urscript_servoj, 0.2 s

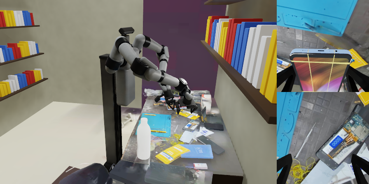R joints -63 34 -77 -85 3 6 -61, 484 -51 123, -13 27 -95, 87 49 2, 89. L joints -56 51 -94 -125 -63 18 -65, 371 77 96, 33 7 -94, -36 93 -6, 76. Torso joints 656. Base. Camera 651 -1326 725, -34 87 -34, 93 37 0
servoj([-1.1048, 0.5958, -1.3432, -1.4873, 0.0517, 0.1089, -1.0654]) # right
rq_move(1) # right
servoj([-0.9747, 0.8882, -1.6487, -2.1865, -1.0940, 0.3109, -1.1344]) # left
rq_move(40) # left
set_torso([0.656])
set_base([0.000, 0.000, 0.0000])

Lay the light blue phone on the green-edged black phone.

servoj([-1.0880, 0.5717, -1.3432, -1.4886, 0.1006, 0.2677, -1.0082]) # right
rq_move(0) # right
servoj([-0.9510, 0.9376, -1.6120, -2.1952, -1.0414, 0.3917, -1.1229]) # left
rq_move(155) # left
set_base([0.000, 0.000, -0.0006])
